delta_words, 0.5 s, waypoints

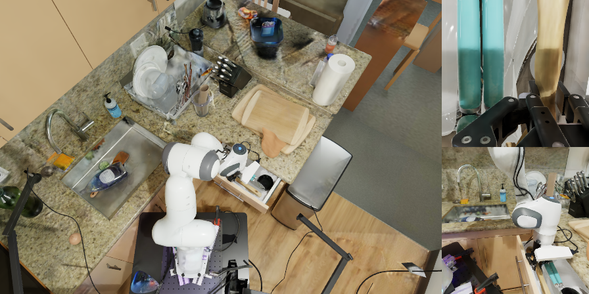R 75 1554 580, -3 100 -5, -59 -6 -81, 25. Camera 1617, 0 89 45, 100 0 0

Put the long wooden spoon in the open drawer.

R right 9 down 3 away 12 tipaway 1 ccw 1 close 25
